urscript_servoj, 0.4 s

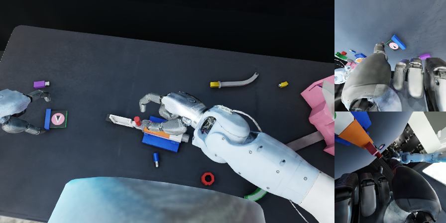R joints 55 -37 12 91 -85 -8 2, 416 56 116, -14 82 -55, -99 -15 2, 24, tips -52 -77 197, -48 -106 196, -27 -76 98, -7 -80 92, 11 -87 83. L joints 96 -77 -34 93 -94 -4 1, 424 361 55, 2 -19 -98, 100 8 0, 80, tips -60 52 199, -61 146 199, -22 76 100, -3 78 94, 16 85 83. Camera 201 -15 773, 33 2 -94, 5 -100 0
servoj([0.9676, -0.6536, 0.2131, 1.5952, -1.4782, -0.1409, 0.0262]) # right
rq_move(191) # right
set_thumb([-0.052, -0.077, 0.197]) # right
set_index([-0.048, -0.106, 0.196]) # right
set_middle([-0.027, -0.076, 0.098]) # right
set_ring([-0.007, -0.080, 0.092]) # right
set_little([0.011, -0.087, 0.083]) # right
servoj([1.6729, -1.3377, -0.5956, 1.6194, -1.6372, -0.0736, 0.0109]) # left
rq_move(44) # left
set_thumb([-0.060, 0.052, 0.199]) # left
set_index([-0.061, 0.146, 0.199]) # left
set_middle([-0.022, 0.076, 0.100]) # left
set_ring([-0.003, 0.078, 0.094]) # left
set_little([0.016, 0.085, 0.083]) # left

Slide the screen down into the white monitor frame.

rq_move(185) # right
set_index([-0.048, -0.105, 0.196]) # right
servoj([1.6751, -1.3481, -0.5996, 1.6118, -1.6505, -0.0710, -0.0019]) # left
rq_move(39) # left
set_thumb([-0.059, 0.053, 0.199]) # left
